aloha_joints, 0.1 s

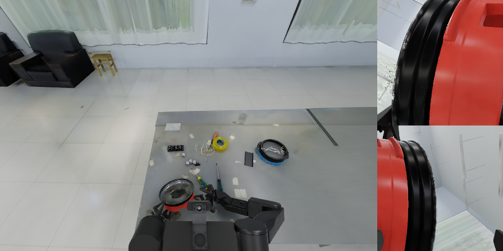R joints -32 39 86 -96 26 -40 -38, 277 -10 146, 2 92 38, 19 -38 90, 98. L joints -39 -31 -12 113 -45 27 26, 215 186 118, 81 -54 22, -6 -45 -89, 77. Camera -91 21 1158, 69 3 -72, 2 -100 -2
[-0.689, -0.534, -0.212, 1.973, -0.780, 0.477, 0.456, 0.77, -0.554, 0.682, 1.500, -1.667, 0.459, -0.692, -0.661, 0.98]

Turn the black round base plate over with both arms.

[-0.692, -0.544, -0.208, 1.967, -0.771, 0.478, 0.462, 0.37, -0.521, 0.642, 1.502, -1.623, 0.474, -0.683, -0.653, 1.00]
